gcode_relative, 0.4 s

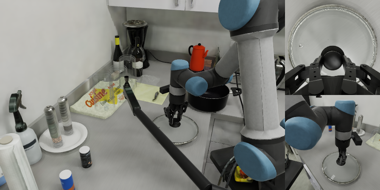R 424 -253 76, -1 1 -100, -62 -79 0, 41. Camera 274 667 754, 28 -81 -51, -94 -33 0

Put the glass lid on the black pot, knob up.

G91 G1 X-0.8 Y-1.3 Z59.5 A0.0 B0.0 C0.0 S0.8
